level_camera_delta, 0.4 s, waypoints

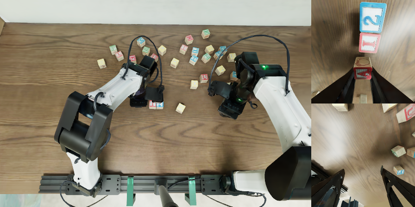R 282 664 220, 0 100 -1, 49 1 87, 79. L -55 753 267, -2 100 -1, 3 -1 -100, 29. Camera 787, 2 95 32, 100 -2 0

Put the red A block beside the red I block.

R500500500500500500501 L513504496502503498471
